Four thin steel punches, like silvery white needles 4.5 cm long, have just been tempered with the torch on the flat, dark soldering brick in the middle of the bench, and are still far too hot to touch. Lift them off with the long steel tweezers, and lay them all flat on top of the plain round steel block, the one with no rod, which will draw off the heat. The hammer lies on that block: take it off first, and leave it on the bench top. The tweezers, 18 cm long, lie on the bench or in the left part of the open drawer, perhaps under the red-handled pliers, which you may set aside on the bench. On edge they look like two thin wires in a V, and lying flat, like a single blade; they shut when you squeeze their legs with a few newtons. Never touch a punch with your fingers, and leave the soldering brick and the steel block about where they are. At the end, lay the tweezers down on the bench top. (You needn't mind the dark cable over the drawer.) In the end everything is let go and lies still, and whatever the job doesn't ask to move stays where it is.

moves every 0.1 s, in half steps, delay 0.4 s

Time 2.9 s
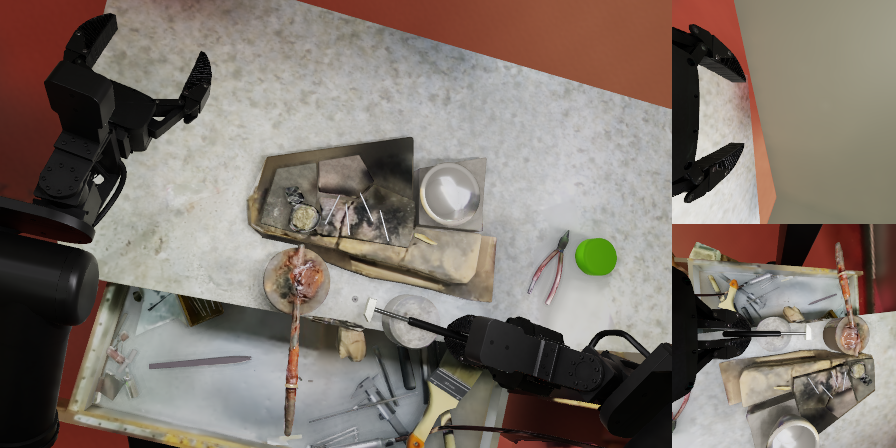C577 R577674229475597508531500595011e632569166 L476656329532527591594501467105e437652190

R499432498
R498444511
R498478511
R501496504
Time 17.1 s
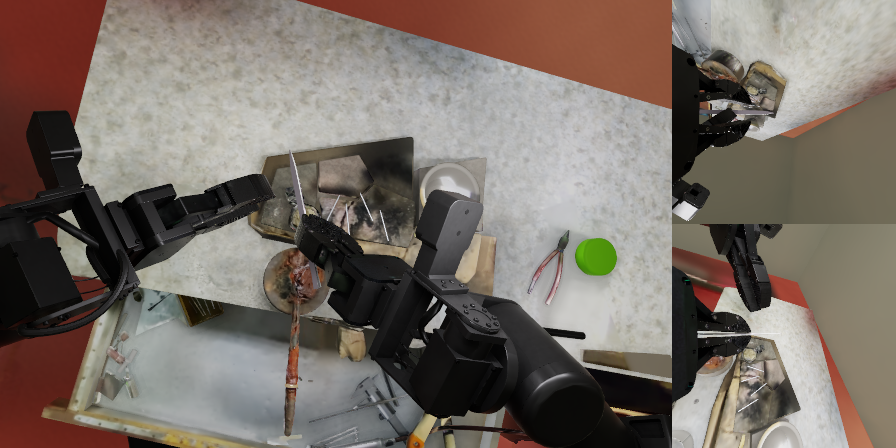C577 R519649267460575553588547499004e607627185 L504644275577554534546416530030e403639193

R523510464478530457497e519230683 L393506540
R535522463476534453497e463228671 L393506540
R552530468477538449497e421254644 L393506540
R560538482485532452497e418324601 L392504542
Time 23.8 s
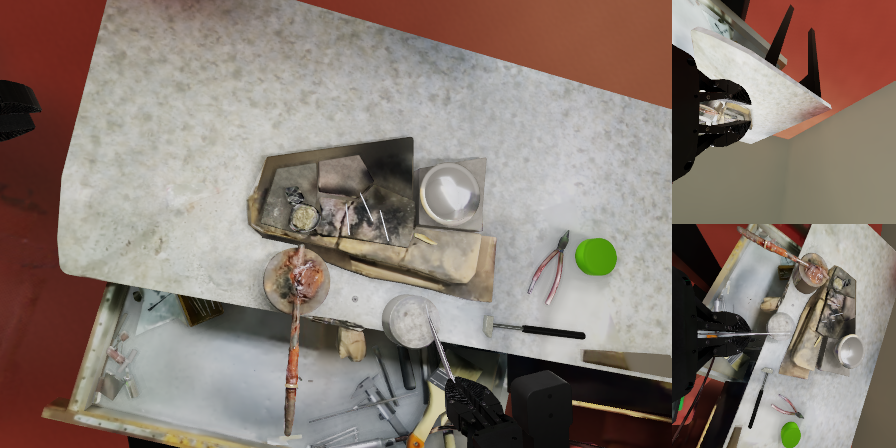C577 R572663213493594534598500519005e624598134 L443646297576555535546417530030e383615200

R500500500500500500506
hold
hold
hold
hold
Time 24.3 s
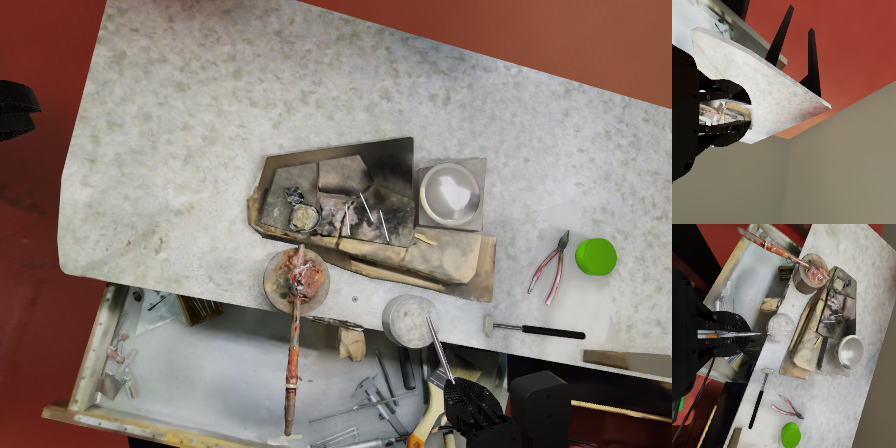C577 R571663213493594534598500519009e624598134 L443646297576555535546417530030e383615200

R495480510
R492462520
R485452552
R475454576502496499500
R468474591501492497500
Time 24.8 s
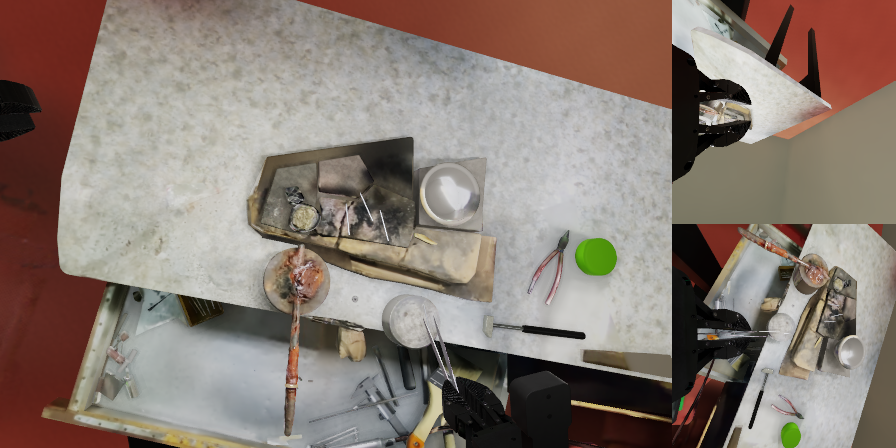C577 R571663213493594533598501519011e625597136 L443646297576555535546417530030e383615200

R465490601501492497500
R468510593500492496500
R473522583500494496500e471438624
R478530557e475482588
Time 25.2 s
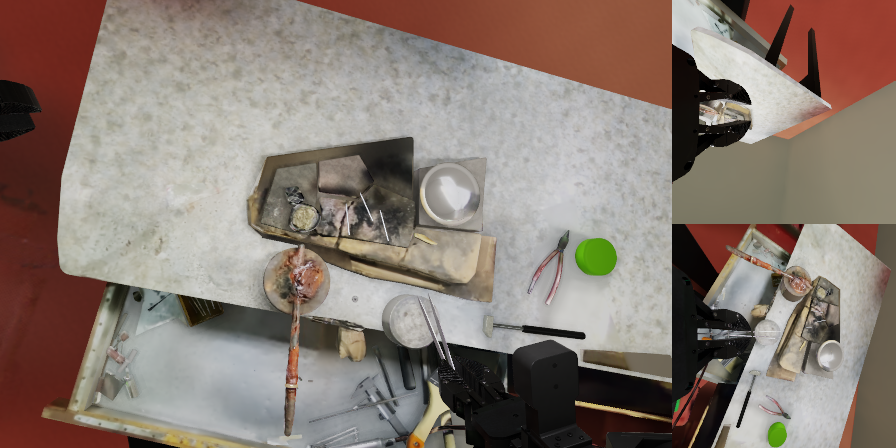C577 R565654224491594533598502521011e631582153 L443646297576555535546417530030e383615200

R482532543
R491522521
R498508507
hold
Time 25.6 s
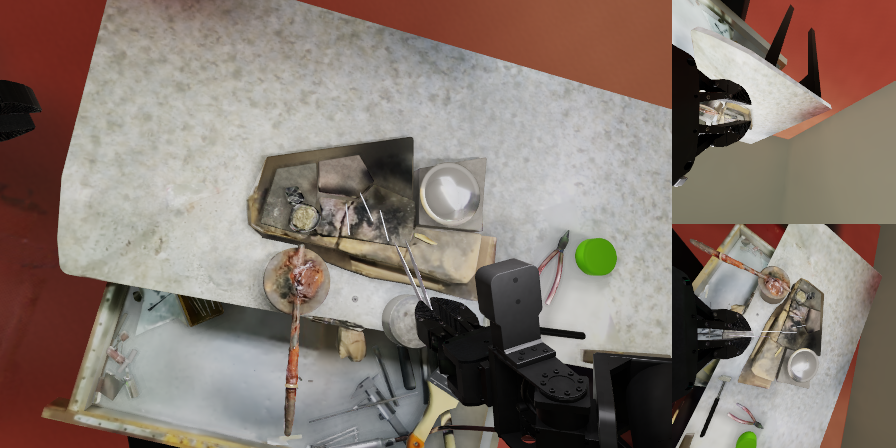C577 R559656242491594534597500525011e629561179 L443646297576555535546417530030e383615200

hold
hold
hold
R496510512
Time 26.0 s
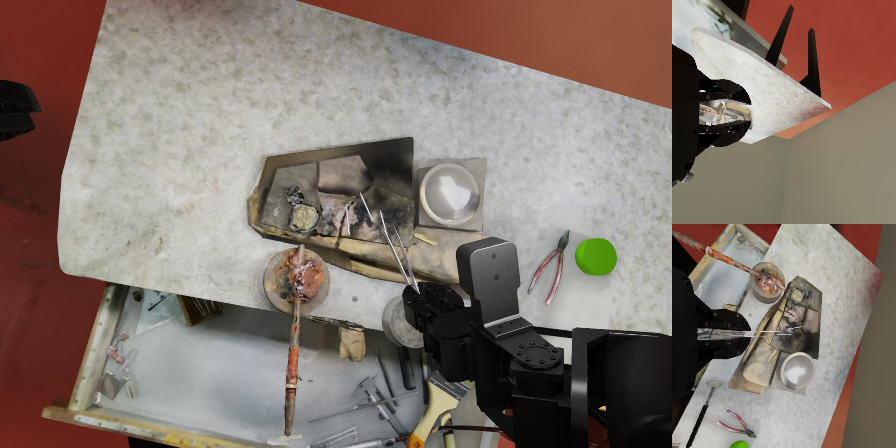C577 R557659245491594533597501525011e626561186 L443646297576555535546417530030e383615200

R492522520500504500500
R493524511
R498518501
R502510499499500498495
R502506499499500498495
R502504499500500500495
R502502499500500500495
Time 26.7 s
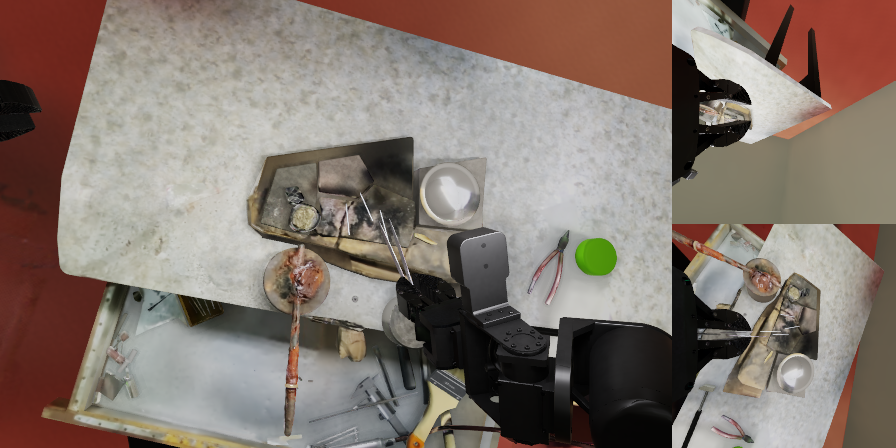C577 R556662248491594534597501524011e625561190 L443646297576555535546417530030e383615200

hold
hold
R499472498
R499442498498500501506
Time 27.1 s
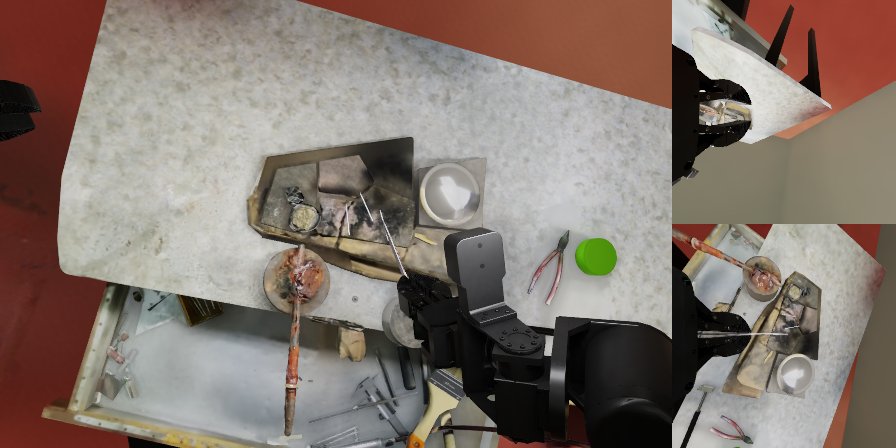C577 R556663248492594534597500524004e625561190 L443646297576555535546417530030e383615200

R499450509
R500478511e505502490
R501496502e505508496
hold
hold
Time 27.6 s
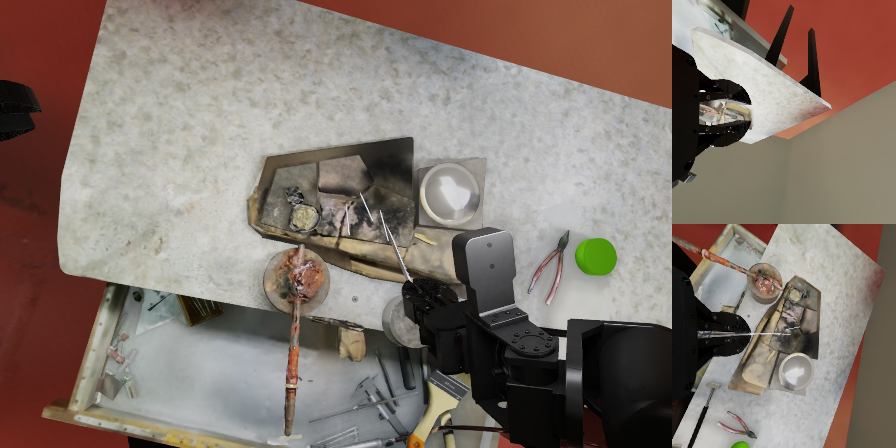C577 R556658247491594532597501524004e625559188 L443646297576555535546417530030e383615200

hold
R501498502502500499490
hold
hold
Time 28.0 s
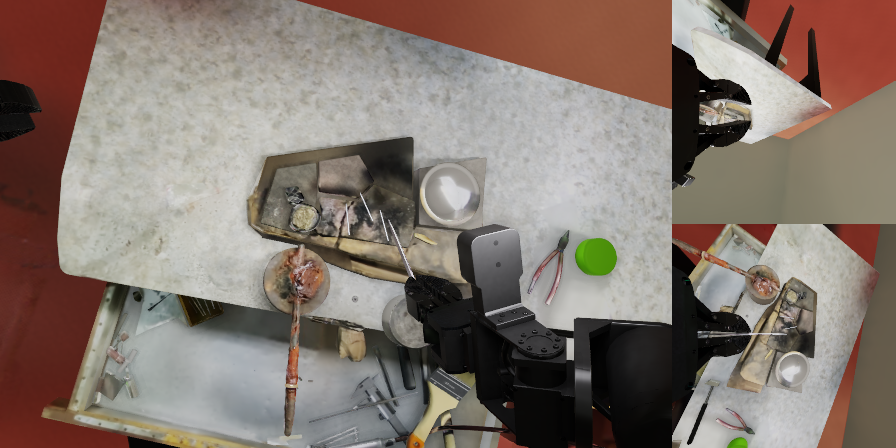C577 R556656248492594533597500524004e626559188 L443646297576555535546417530030e383615200

hold
hold
R500500500500500500514
R500500500500500500506
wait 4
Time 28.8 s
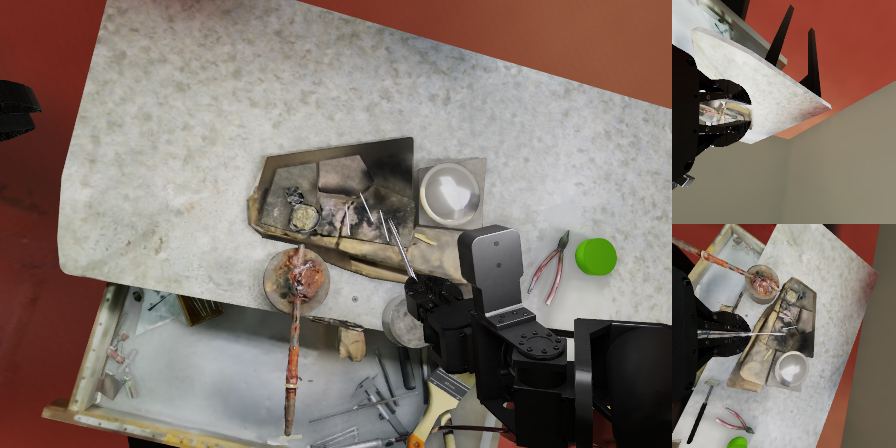C577 R556656248492594533597500524008e626560187 L443646297576555535546417530030e383615200

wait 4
R501514497
R501526497498498501500
R501536491494496500500
R504536494
R502526495
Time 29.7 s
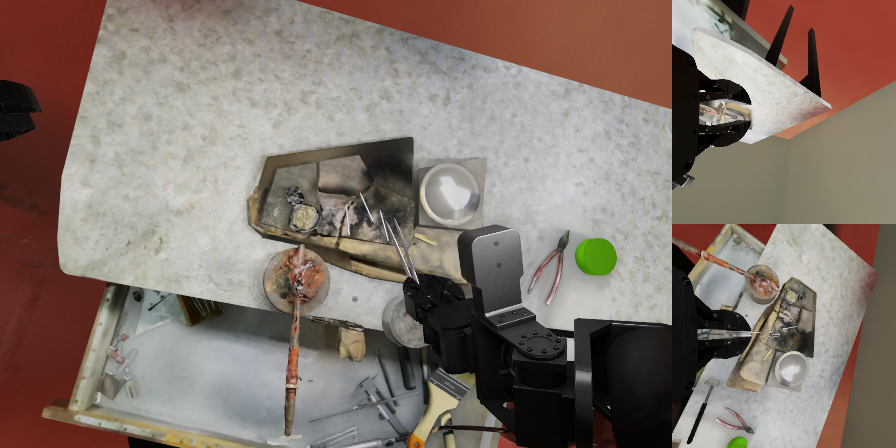C577 R556656248492594534597500524010e626560188 L443646297576555535546417530030e383615200

R500516496
R501512497
R501512497
R501510497498500501495
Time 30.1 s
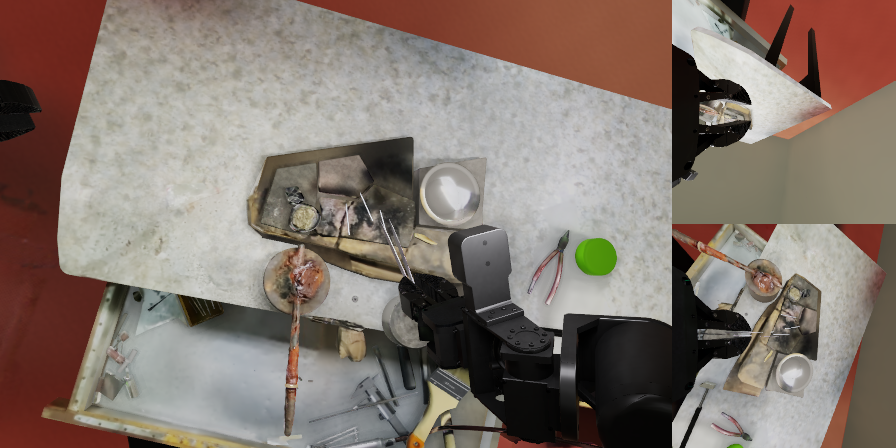C577 R556662248491594532597500526010e625561189 L443646297576555535546417530030e383615200

R499506498500500500495
R501504497499500498495
R500504496
R500504496
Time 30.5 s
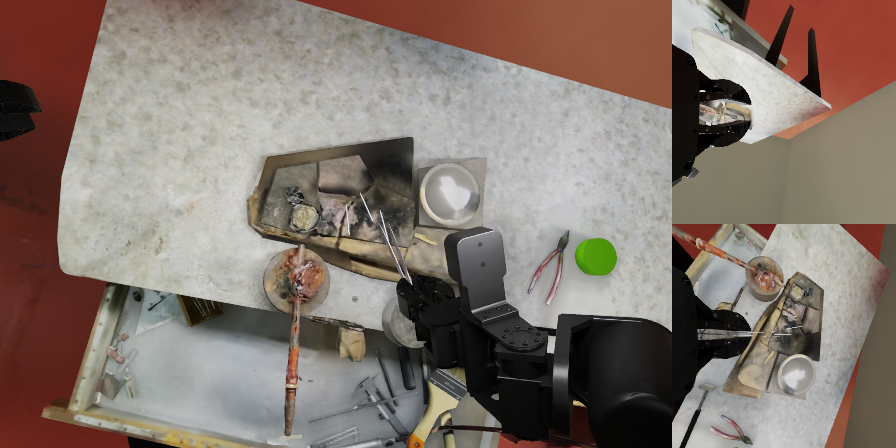C577 R556664248491594532597501526009e625562190 L443646297576555535546417530030e383615200

R500504496
R501474497498500501506
R501444497
R500450511
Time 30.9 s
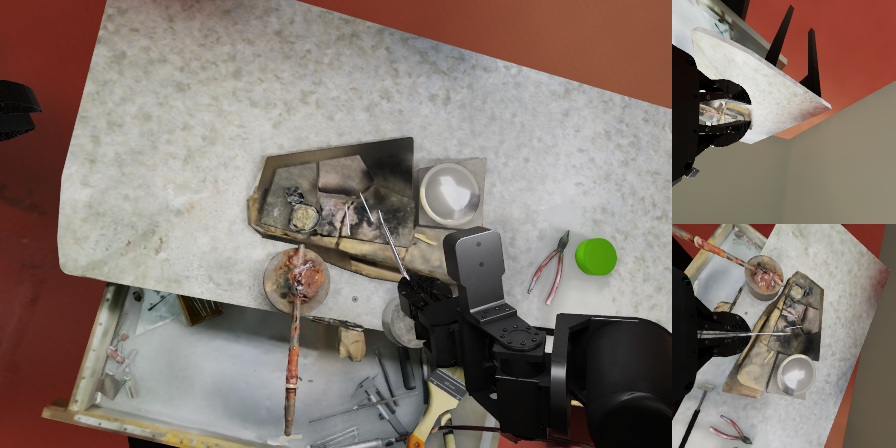C577 R556664248491594532597500526005e625562190 L443646297576555535546417530030e383615200

R500478511e504504492
R501496502e503510497
hold
R499498503
hold
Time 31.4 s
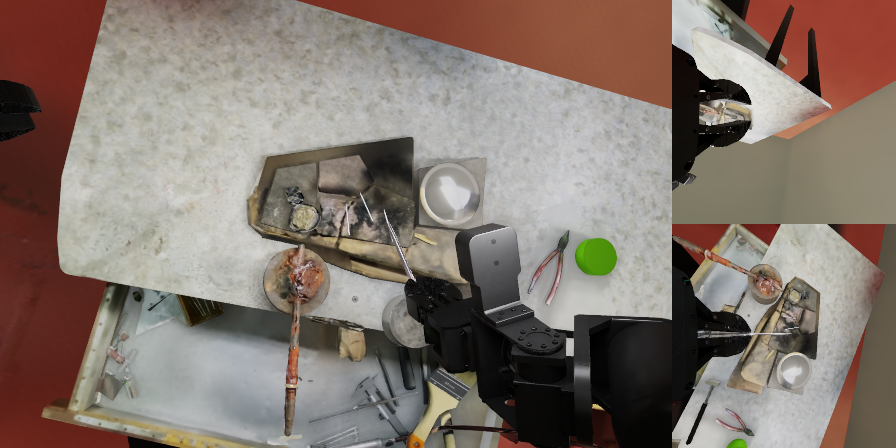C577 R556657247491595531597501526005e625560188 L443646297576555535546417530030e383615200

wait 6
R509492473
R518482446500502500500
R529484417500506500500
R535490398501508502500
R533504392499506503500
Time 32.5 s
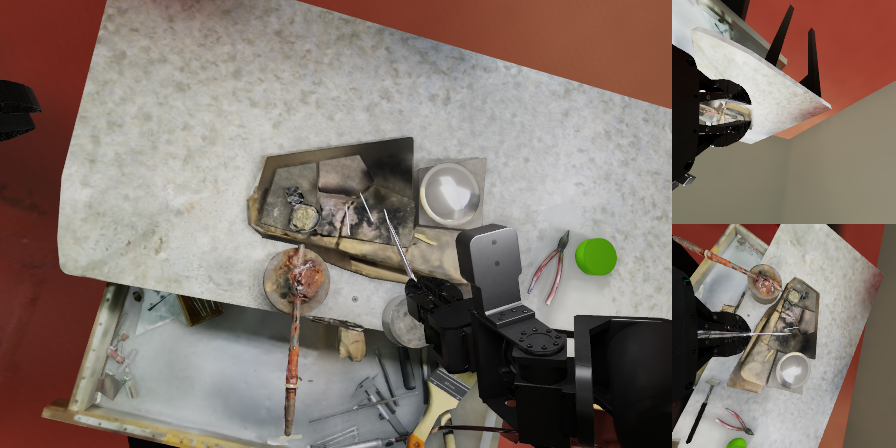C577 R557657246491595531597500526005e627562185 L443646297576555535546417530030e383615200

R530514397501506502500
R523530417501506502500
R512542436500504504500
R507540461e480526439
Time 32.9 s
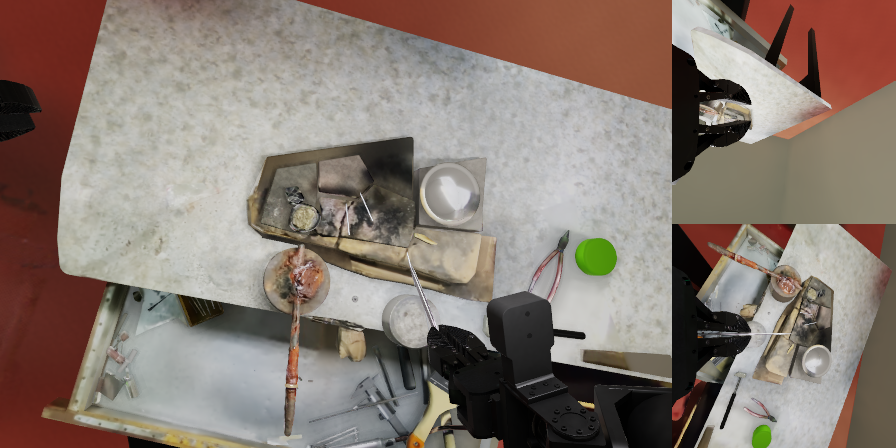C577 R564655229493595532598499522005e631572165 L443646297576555535546417530030e383615200

R501532478e491502471
R501516491
R497506492
R499502496
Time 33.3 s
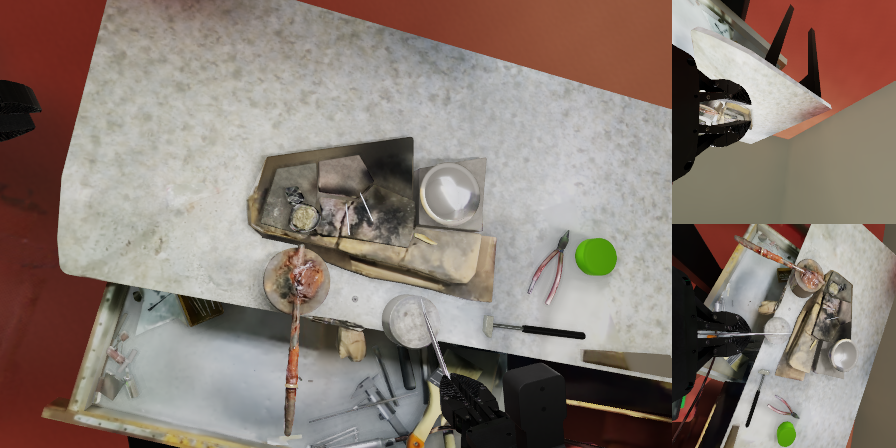C577 R569661215494594533598500519005e629590141 L443646297576555535546417530030e383615200

hold
hold
hold
R499502498500500500490
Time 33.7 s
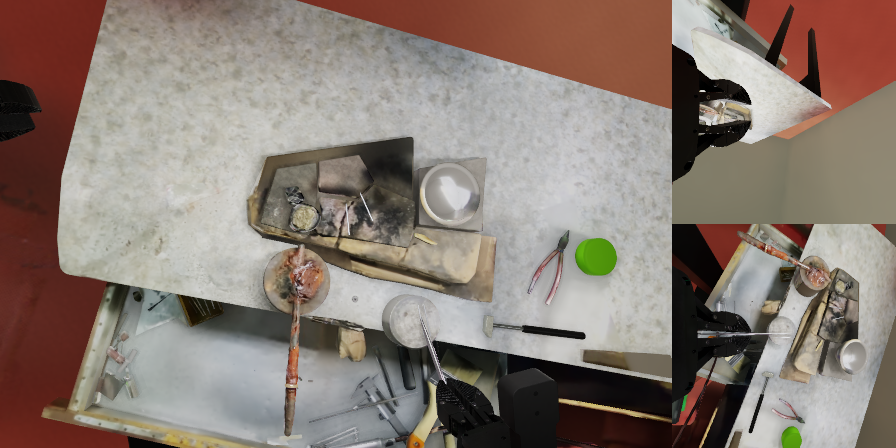C577 R569664213494595532598500519005e628590138 L443646297576555535546417530030e383615200

hold
hold
hold
hold
R500500500500500500514
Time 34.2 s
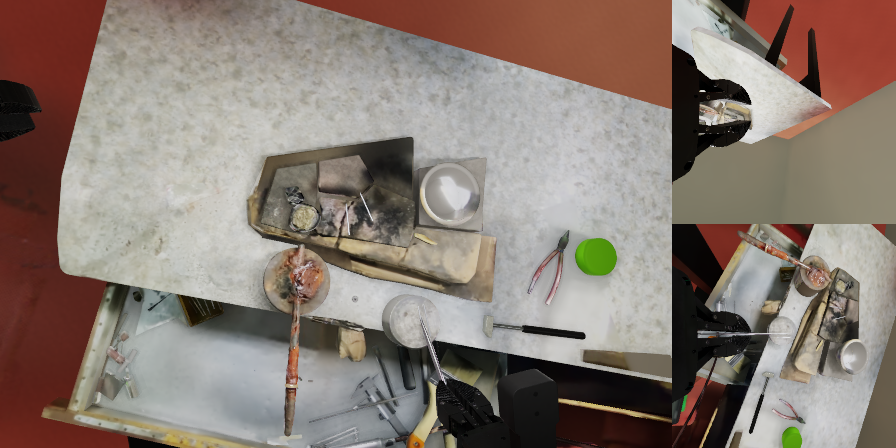C577 R569664213494595532598500519005e628590138 L443646297576555535546417530030e383615200

R500500500500500500505
hold
hold
hold
hold
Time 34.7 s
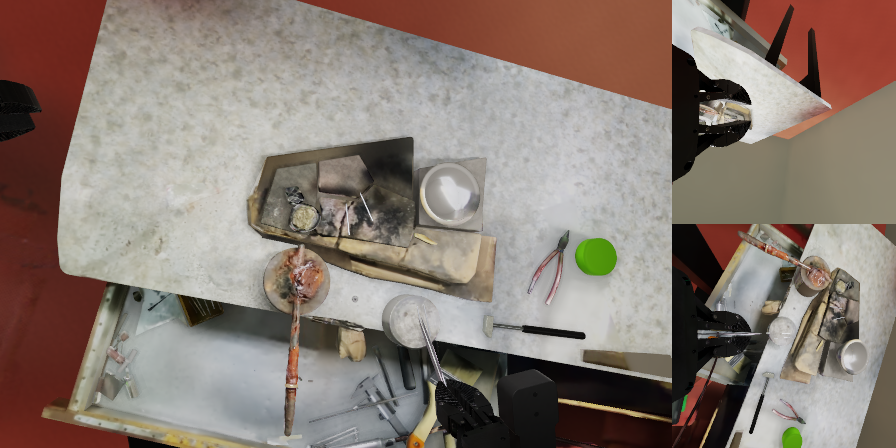C577 R569664213494595532598500519009e628590138 L443646297576555535546417530030e383615200

hold
R492480507
R487462516
R473452542504502499500
R458452560
R444470572501504497500
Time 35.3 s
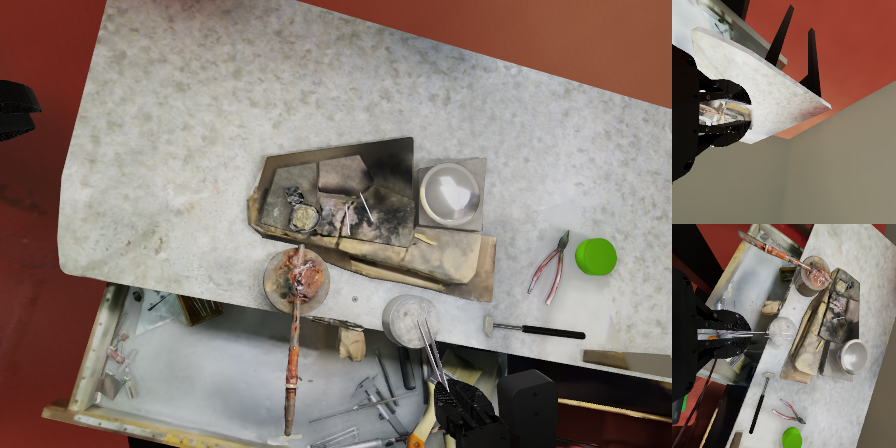C577 R568664212493595531598501519010e628589140 L443646297576555535546417530030e383615200

R436486581501508497500
R434500580499508498500
R432504581499506498500e450456659
R438514574501504497500e448488630
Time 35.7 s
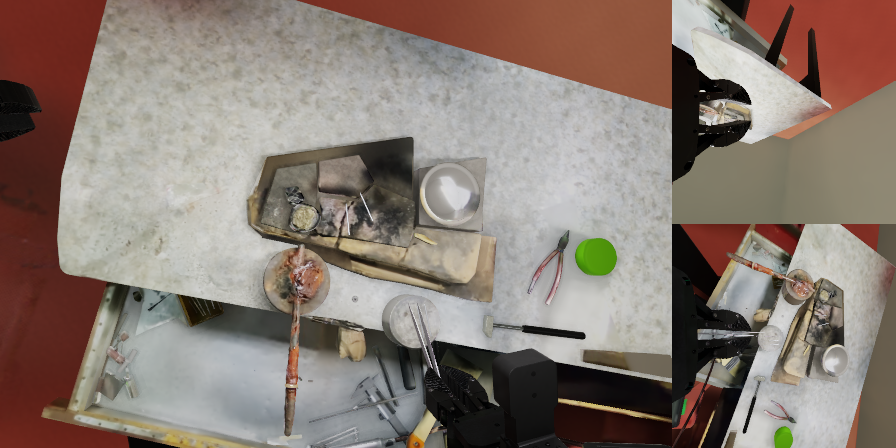C577 R561655221493594532599501516009e631579157 L443646297576555535546417530030e383615200

R439522565500504500500
R457528546
R471526536
R485516518
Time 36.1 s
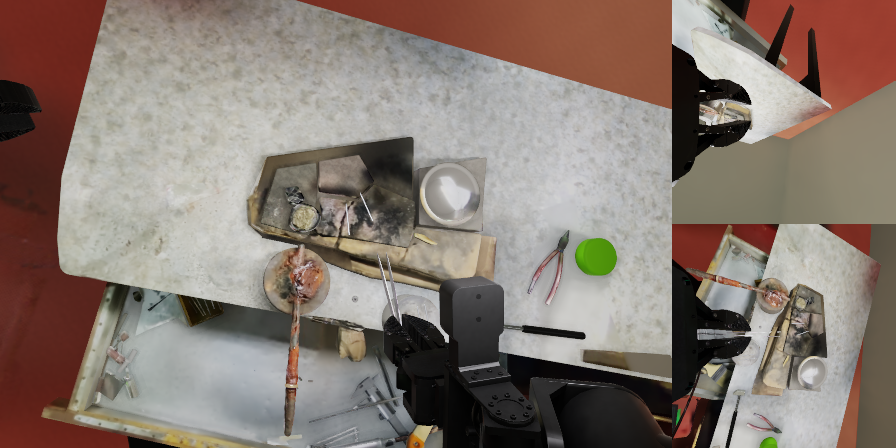C577 R548655237496594533599500510009e626564189 L443646297576555535546417530030e383615200

R495504508
R500500504
R500498504
hold
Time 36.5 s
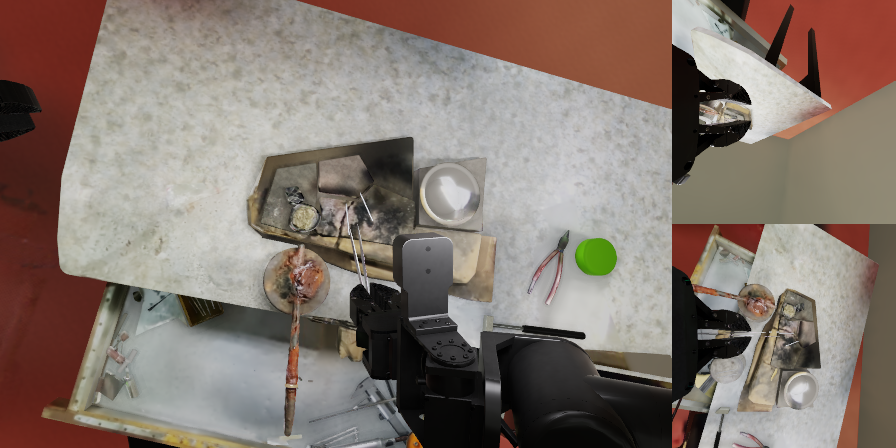C577 R540660246497595532600500509009e618564204 L443646297576555535546417530030e383615200

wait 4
R500514511
R497526520
R500526513
R501516502
R501510497
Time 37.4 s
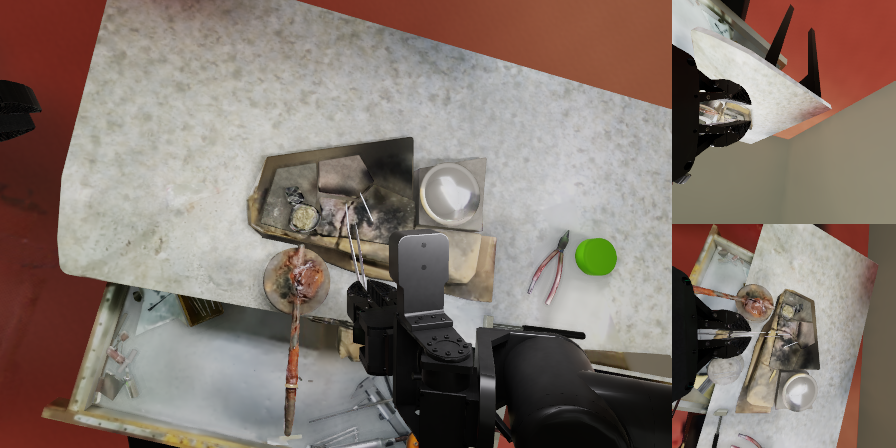C577 R539660247497594533600501509009e617565205 L443646297576555535546417530030e383615200

R499510498
R501508497500498500495
R501506497500498500495
R501504497500500500495
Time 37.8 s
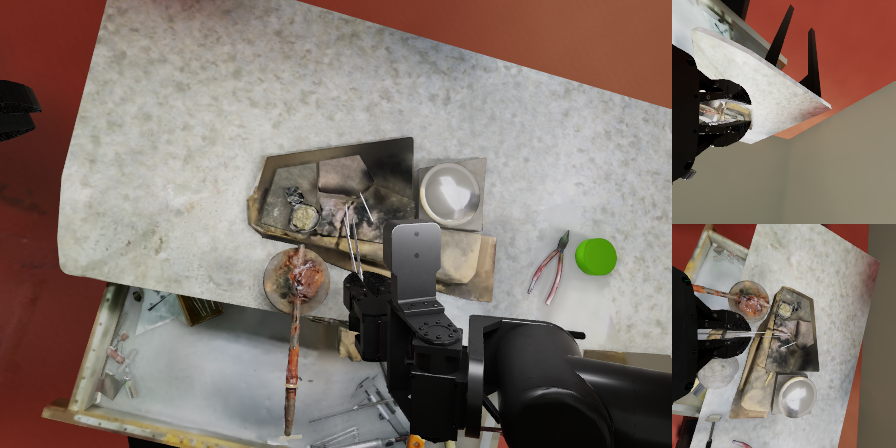C577 R539664249497594533600500509009e616566207 L443646297576555535546417530030e383615200

R501504497
R501504497
R500504496
R500472496497500499506
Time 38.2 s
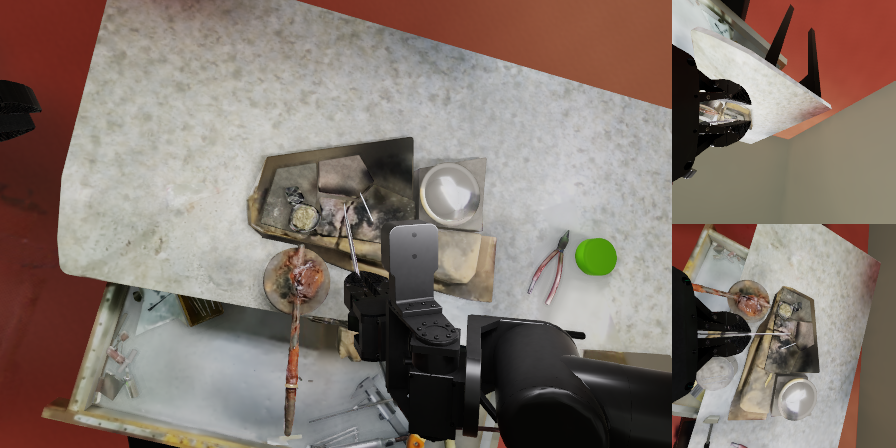C577 R539665249496594533600501509005e616566207 L443646297576555535546417530030e383615200

R501442497
R499450509e509486484
R500478511e507502491
hold
R498498501
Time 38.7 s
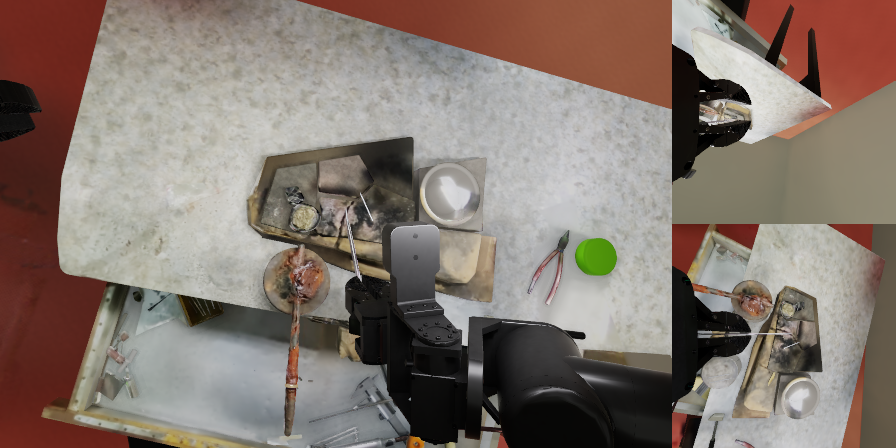C577 R539662248497595531600500509005e616566207 L443646297576555535546417530030e383615200

R499496503
R499496503
hold
hold
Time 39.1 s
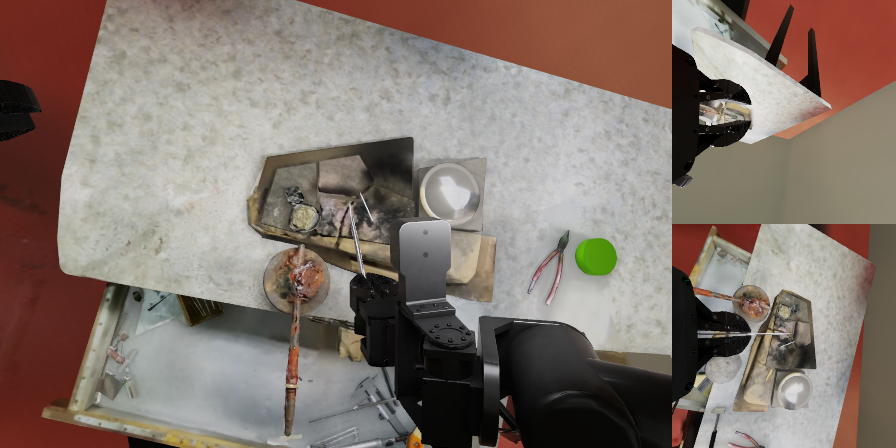C577 R539658249497595532600500509005e617564205 L443646297576555535546417530030e383615200

hold
R516492479
R531484457
R547484431500496500500
R557488419498492501500
R565494410496492501500
R565496410498492501500e546558347
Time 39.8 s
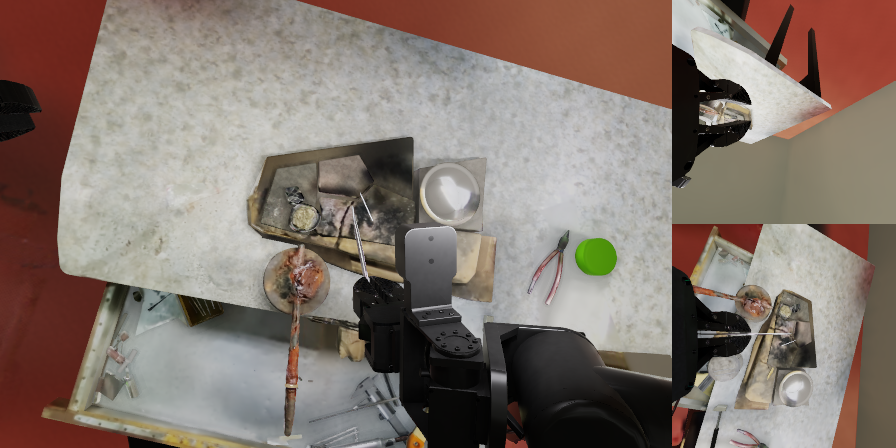C577 R541657246497595532600500509005e620565201 L443646297576555535546417530030e383615200

R561508411498494501500e529570342
R556518415498496501500
R543534433
R531544450
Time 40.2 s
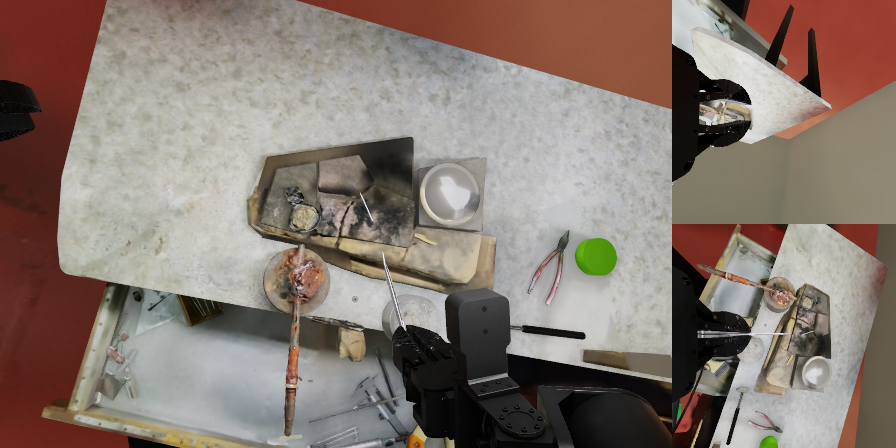C577 R553655230495595531599500515005e629569178 L443646297576555535546417530030e383615200

R515540467
R503530480
R499516492
R498506494
